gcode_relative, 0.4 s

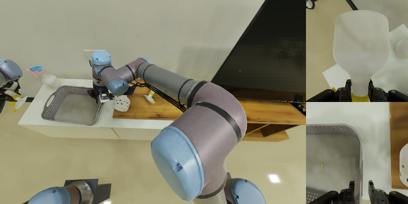R 473 286 551, -10 32 -94, -15 -94 -31, 26. L 493 739 604, 12 16 -98, 79 -61 0, 31. Camera 75 1 1177, 53 -4 -85, -4 -100 2

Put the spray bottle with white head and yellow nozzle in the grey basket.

T1 G91 G1 X-10.3 Y-87.4 Z32.4 A1.1 B-1.5 C-5.2 S51.9
T2 G91 G1 X5.2 Y-97.6 Z-8.9 A-0.6 B0.3 C26.2 S9.9
